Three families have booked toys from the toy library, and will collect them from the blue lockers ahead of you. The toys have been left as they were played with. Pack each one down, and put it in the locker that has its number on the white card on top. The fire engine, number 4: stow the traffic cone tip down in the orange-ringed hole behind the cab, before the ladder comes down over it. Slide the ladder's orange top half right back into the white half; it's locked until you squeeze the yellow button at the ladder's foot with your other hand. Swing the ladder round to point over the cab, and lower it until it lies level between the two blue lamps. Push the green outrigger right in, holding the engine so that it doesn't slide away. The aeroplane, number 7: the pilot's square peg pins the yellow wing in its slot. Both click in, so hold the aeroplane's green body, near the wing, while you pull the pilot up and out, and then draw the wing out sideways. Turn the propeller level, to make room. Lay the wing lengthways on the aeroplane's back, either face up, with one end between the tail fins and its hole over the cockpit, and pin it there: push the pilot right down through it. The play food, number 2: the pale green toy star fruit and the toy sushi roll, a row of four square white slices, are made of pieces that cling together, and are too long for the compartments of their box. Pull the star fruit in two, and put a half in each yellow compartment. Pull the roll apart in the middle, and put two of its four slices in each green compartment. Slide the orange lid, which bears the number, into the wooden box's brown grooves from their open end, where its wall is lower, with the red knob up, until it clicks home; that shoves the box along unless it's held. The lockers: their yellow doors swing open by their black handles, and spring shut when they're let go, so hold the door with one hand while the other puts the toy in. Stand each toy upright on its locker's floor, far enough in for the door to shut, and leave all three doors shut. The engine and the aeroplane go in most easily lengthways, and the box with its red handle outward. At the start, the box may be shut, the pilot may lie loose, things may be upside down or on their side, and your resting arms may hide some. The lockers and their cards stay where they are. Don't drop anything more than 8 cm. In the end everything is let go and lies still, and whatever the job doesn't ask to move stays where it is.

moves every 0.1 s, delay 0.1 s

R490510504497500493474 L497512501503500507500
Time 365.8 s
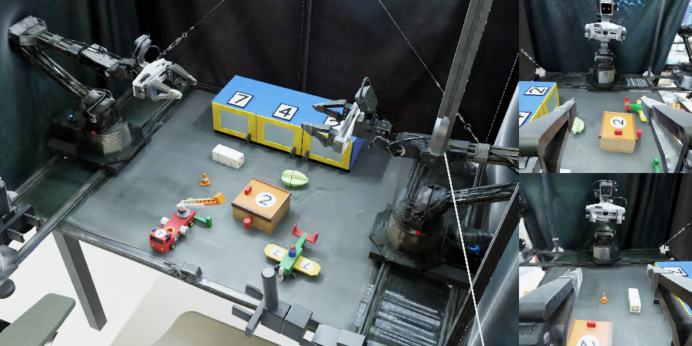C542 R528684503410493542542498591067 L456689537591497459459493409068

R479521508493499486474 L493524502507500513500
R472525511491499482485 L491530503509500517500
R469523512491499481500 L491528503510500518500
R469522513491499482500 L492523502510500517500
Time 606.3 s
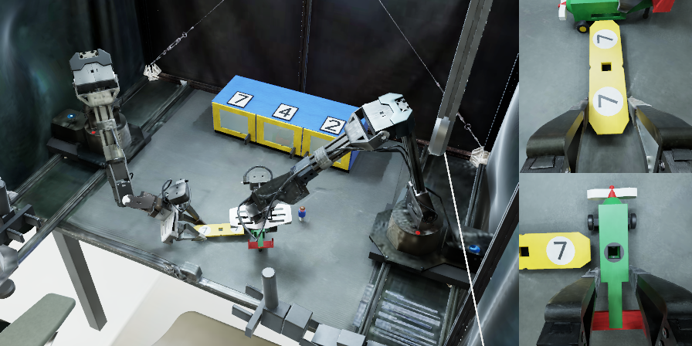C542 R500761479497590542600501507028 L465764481581558506506501400040

L497498498
L496499498
L498498498
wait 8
R500501500500500500520
R500500500500500500520
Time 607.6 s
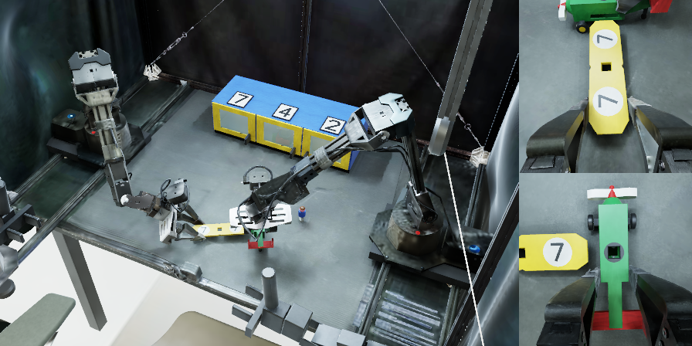C542 R500761479497590542600501507029 L465764481582557506506501400040

R500500500500500500516
hold
hold
hold
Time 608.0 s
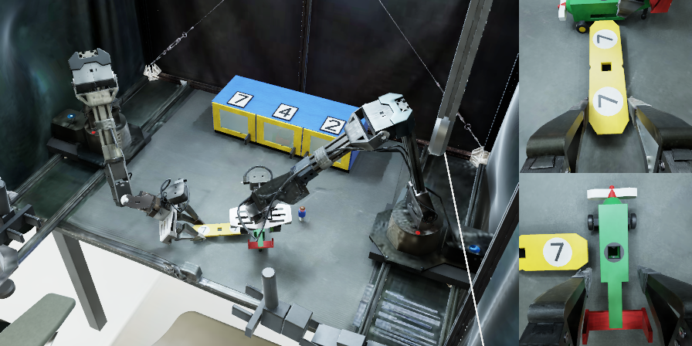C542 R500761479497590542600501507046 L465764481582557505506501400040

hold
R502488495 L500493499
R502475490 L499487500
R511471492503496501500 L501481500500502501490
R518474497506492503500 L502480501501503501490
R529484506509489503500 L505482503501506503490
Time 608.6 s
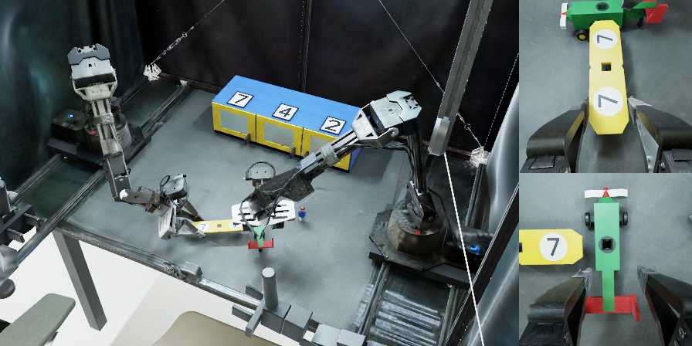C542 R503754477495589544600501509046 L465759480582558504505500400040

R537494512511488503500 L508483506501508504490
R532497513509489503500 L510487508501506504490
R532499513510488502500 L513487509501509504490
R535499514511487502500 L514487509501512505490
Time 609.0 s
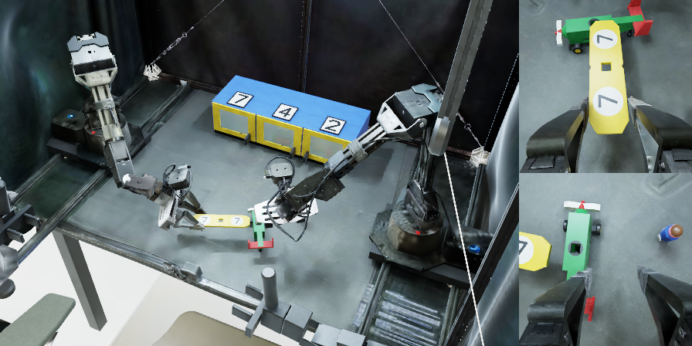C542 R514751480486583553597502522046 L466753480579561496495500400040

R532500512510489501500 L514486508500512505490
R533501513510488501500 L516490509500513505490
R535502516511488502500 L516491508500516505490
R528502513509490501500 L514494508500513503490
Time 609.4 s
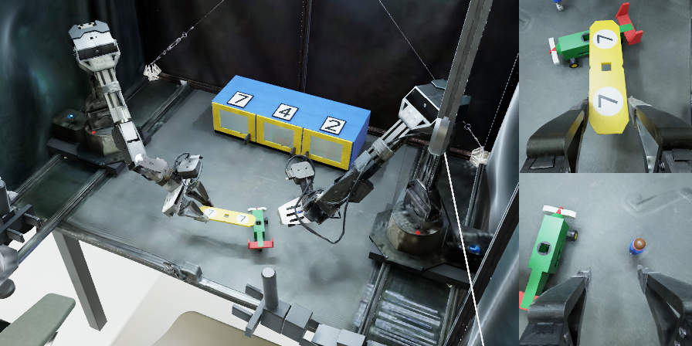C542 R526750484475576560593502536046 L470747481574565483478500402040

R515509515506494500500 L516498508499514502490
R505516518504496499500 L517500508499518502490
R503515514503498498500 L520502509499521502490
R505510510 L522503512498521502490
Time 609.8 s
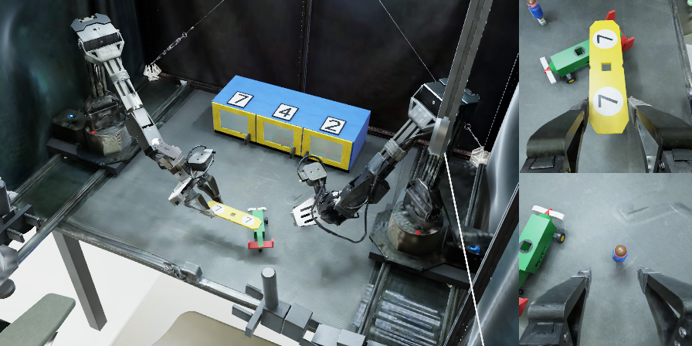C542 R530752488468571562590502544046 L476746483567567467458498409040

R505506505 L521503511498521501490
R504505503 L520502509497521501490
R505505504 L519503508497522502490
R505505503 L519505509499523502490
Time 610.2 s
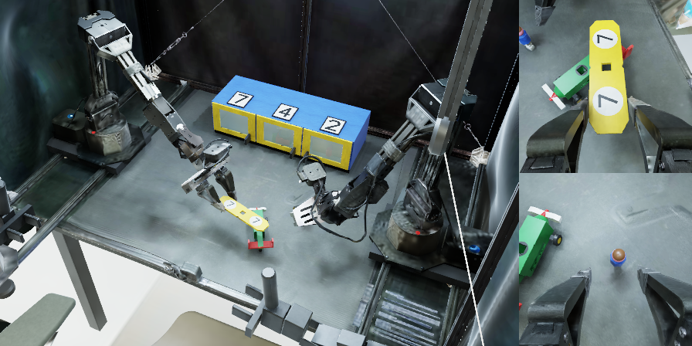C542 R530753489468571563590501544046 L483745486556565449436494423040

R503503503 L520506509501524500490
R502502502 L521504507500523500490
R501501502 L520502506499522499490
L520503507498522499490
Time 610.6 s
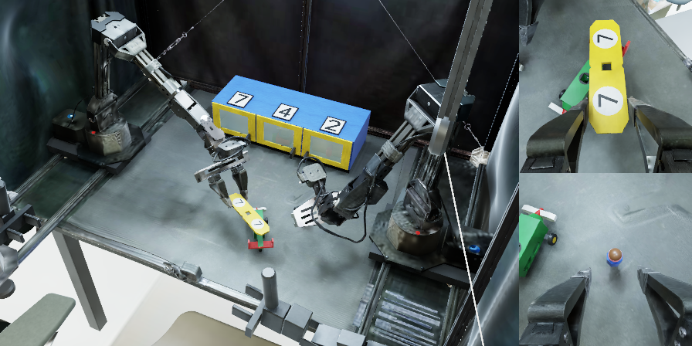C542 R531754490470571563590499544046 L488746488539565435417494445040

L521504507497522498490
L520505507497522497490
L520506507496521496490
L518508506495521495490
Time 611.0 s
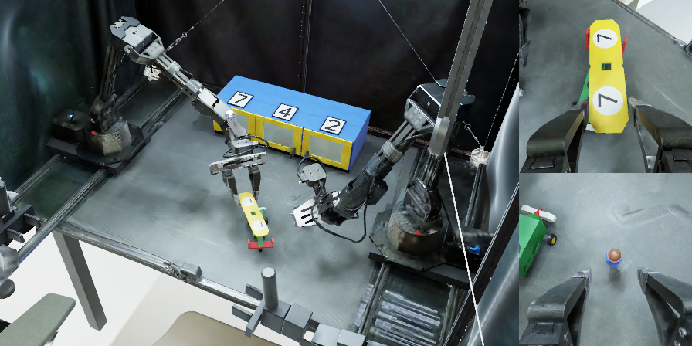C542 R531754490470571564590499544046 L494747490521563425405496470040

L518510506495517495490
L514511505496514497490
L511509503497509498490
L508508502497504499490
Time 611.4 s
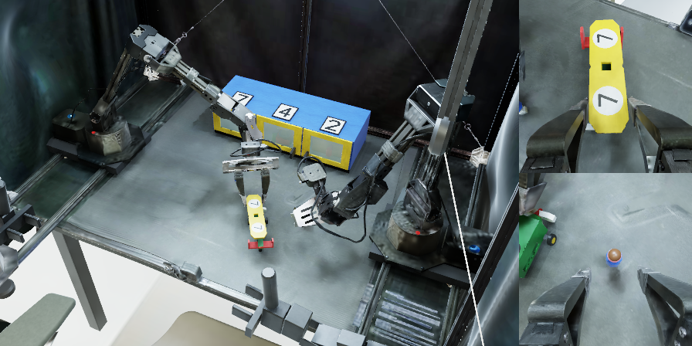C542 R531754490470571564590499544046 L498751492507560420400500491040

L507507501
L505507500
L506506501
L506507501
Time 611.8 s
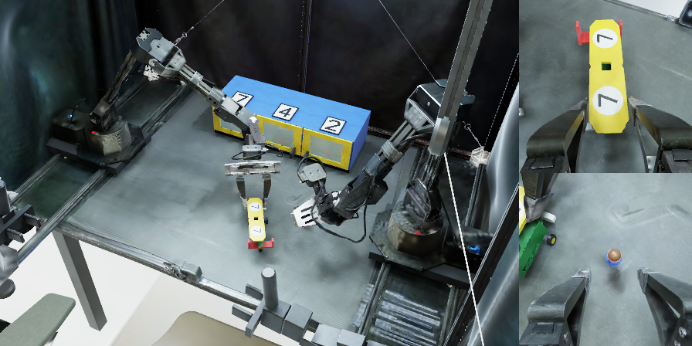C542 R531754490470571564590499543046 L498754492505559419400500494040

L506508502
L506505501
L506501501
L505500502
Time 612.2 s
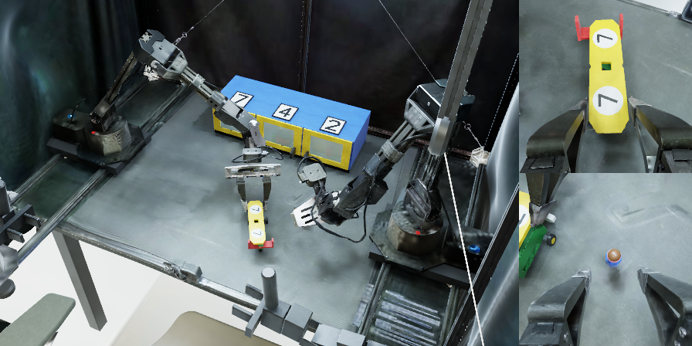C542 R531754490470571564590499543046 L498756492505559419400500494040

L506499502
L505500501
L505499501
L504500501
L504498501
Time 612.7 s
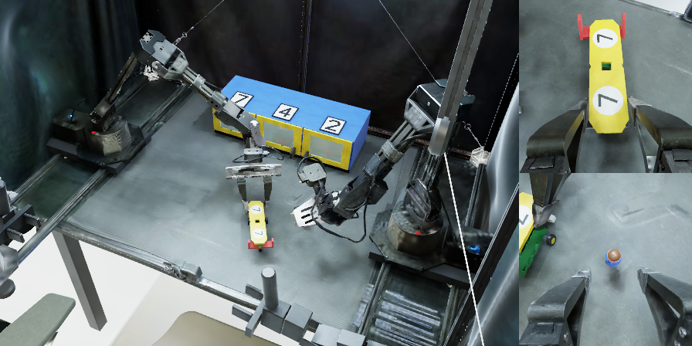C542 R531754490470571564590499543046 L499757492505558419400500493040

L502499501
hold
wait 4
L499502501
L499503503
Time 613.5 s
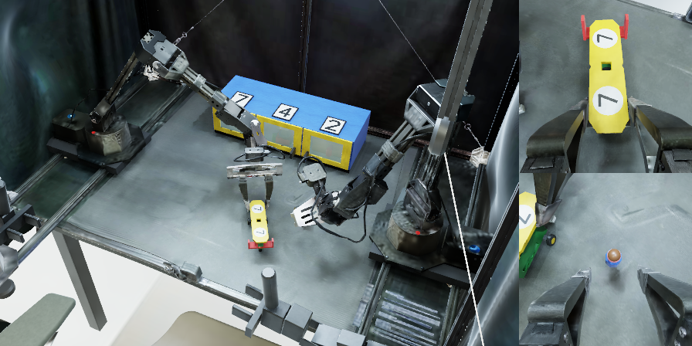C542 R531754490470571564590499543046 L500756492506558418400500493040

L498507503
L497511503
L496510502
L497507502
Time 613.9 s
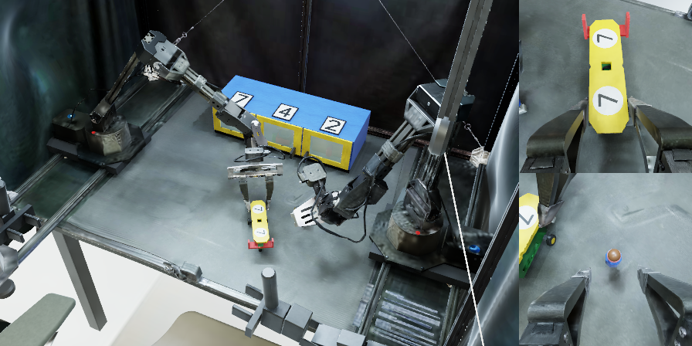C542 R531754490470571564590499543046 L500757493506557418400502493040

L496506502
L496505502
L495504501
L496505501
L497503501
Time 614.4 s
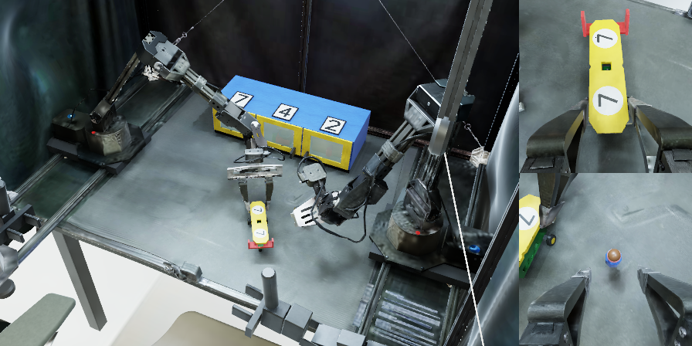C542 R531754490470571564590499543046 L500758493506557418400501493040

L498502501
L499502501
L499502500
L499502501
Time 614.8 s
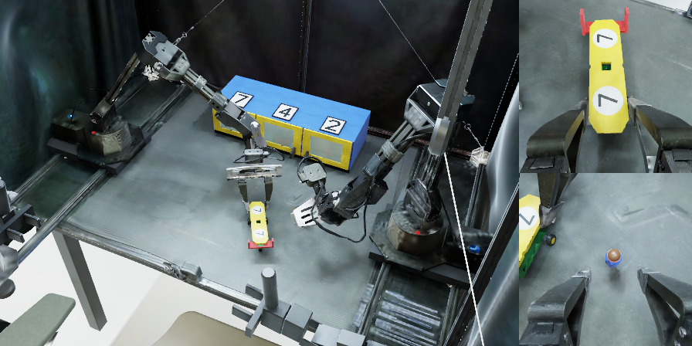C542 R531754490470571564590499543046 L499758493506557418400500493040

L499502501
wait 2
R499504504
R497507508 L498502500
R498508510
R499508509
R499506506
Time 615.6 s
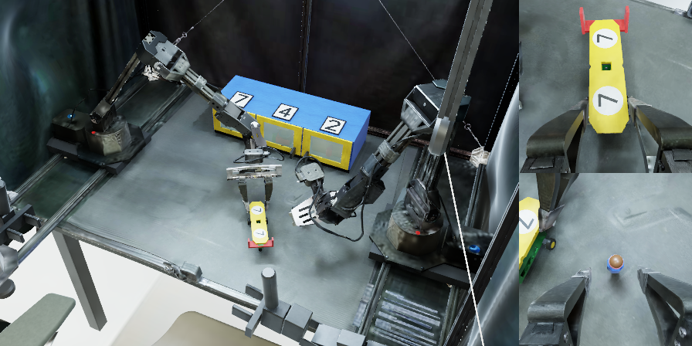C542 R529756492469571563590500544046 L499758493506557418400500493040

R500506506
R500507506
R500507507
R501507507
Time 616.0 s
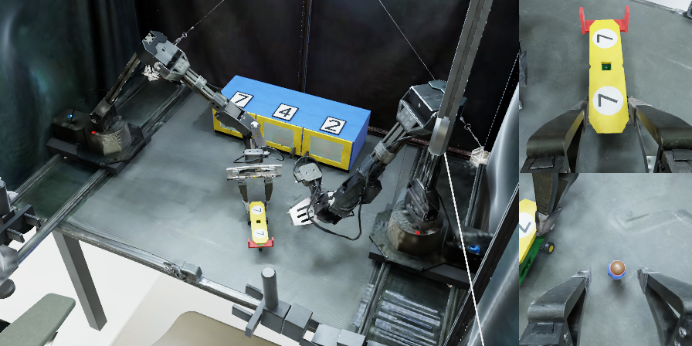C542 R528757494469571563590500544046 L499758493506557418400500493040

R501505504
R502503502
R502502501
R502502501
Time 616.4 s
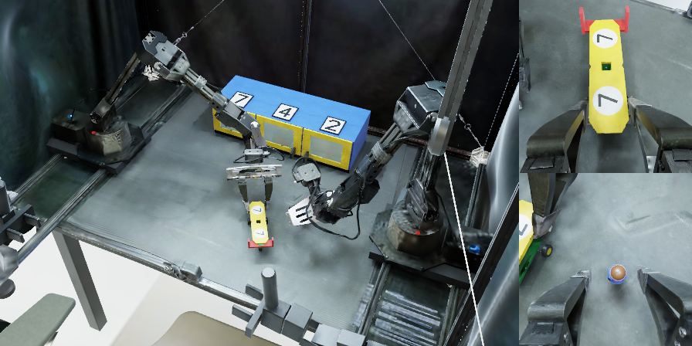C542 R528759495469571563590500544046 L499758493506557418400500493040

R502502501
R503502502
R503502501
R502501501
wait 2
R501500500500500500460
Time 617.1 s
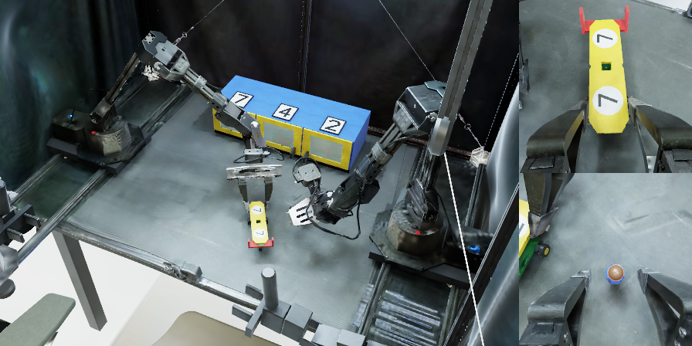C542 R529759495470571564590499544046 L499758493506557418400500493040

R500500500500500500460
R500500500500500500469
R499500499500500501484
R500500499500500500484
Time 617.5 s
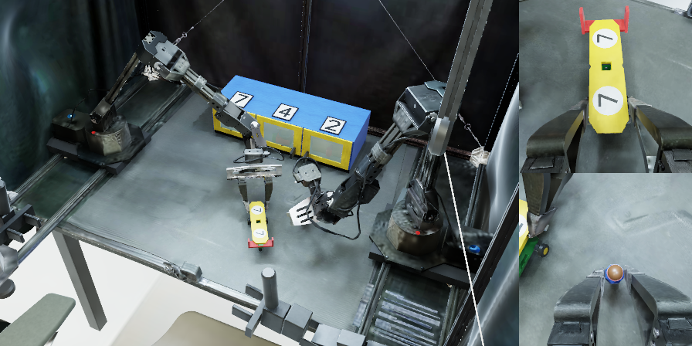C542 R529759495470571564590499543018 L499758493506557418400500493040

R500500500500500500484
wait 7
R492484497500503500490
R484467494500506500490
R471465489499511502490
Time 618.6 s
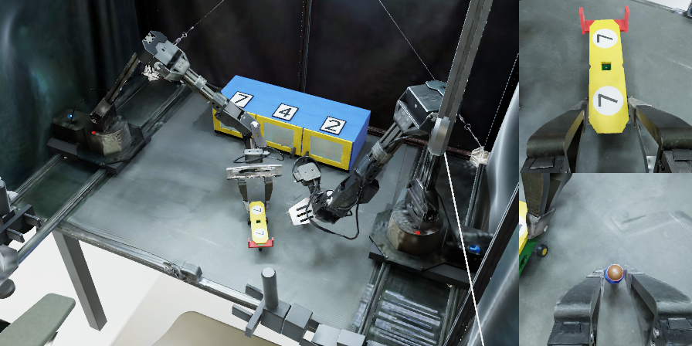C542 R528755495473571565591497541018 L499758493506557418400500493040

R464472485499513503490
R462478484499513502490
R461480483499513502490
R461480484499514502490
